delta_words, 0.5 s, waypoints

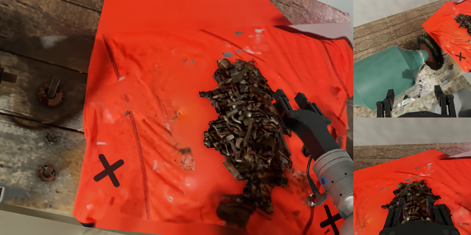R 459 603 399, -16 37 92, 99 12 12, 40. L -177 428 198, 39 58 71, 88 -2 -47, 72. Camera 727, 34 83 44, 92 -38 0

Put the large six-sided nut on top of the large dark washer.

R right 111 down 62 near 45 tipnear 10 cw 19 tipright 6 close 1
